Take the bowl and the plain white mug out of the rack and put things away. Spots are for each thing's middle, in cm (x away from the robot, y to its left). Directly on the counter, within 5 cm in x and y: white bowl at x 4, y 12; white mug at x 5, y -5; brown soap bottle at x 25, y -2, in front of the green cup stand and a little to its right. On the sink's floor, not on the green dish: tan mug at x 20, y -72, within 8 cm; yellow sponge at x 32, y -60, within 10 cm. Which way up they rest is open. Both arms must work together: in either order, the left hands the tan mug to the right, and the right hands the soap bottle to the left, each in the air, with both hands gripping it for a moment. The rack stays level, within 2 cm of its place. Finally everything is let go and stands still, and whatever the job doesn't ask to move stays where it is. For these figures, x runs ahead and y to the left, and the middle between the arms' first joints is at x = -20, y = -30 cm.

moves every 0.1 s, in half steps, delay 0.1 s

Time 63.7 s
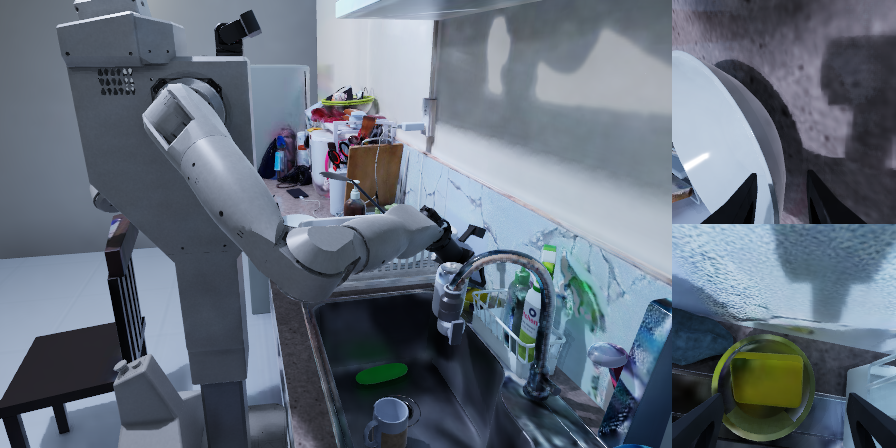C520 R588634511565576511534484407075e486584421 L447647651565576493425565510030e326601587

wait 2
R511518506 L484476502
R524538514 L467452501500500498500
R528548514 L489440494505504491505
R519544521 L525444479508508485505
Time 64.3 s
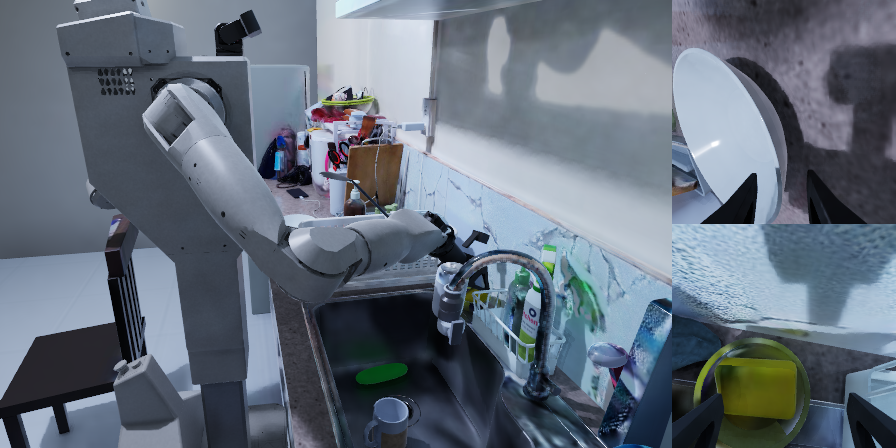C520 R591639510564576510533484407075e487585423 L443642652566575493425566510031e324598587

R512524516 L531466478504506486500
R509516507 L541464484504506486500
R508518503 L547462481506506485500
R504516501 L558454478509508481507
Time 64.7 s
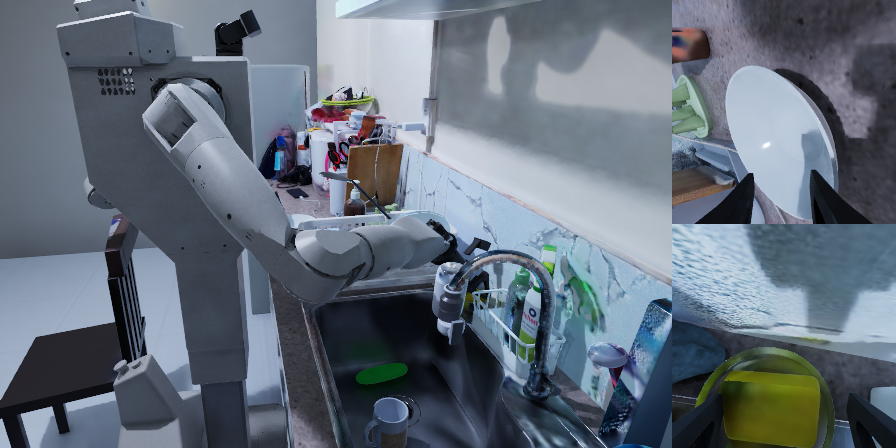C520 R593644513564576511534485407075e488587426 L449634648571570492432572516034e324598586

R500508502 L563448473507508477507e512514514
R502502502500500500476e506490499 L560450476507508479508e509510522
R502500502500500500476e508488499 L555452480509508481505
R502496502500500500486 L557452482511508481507
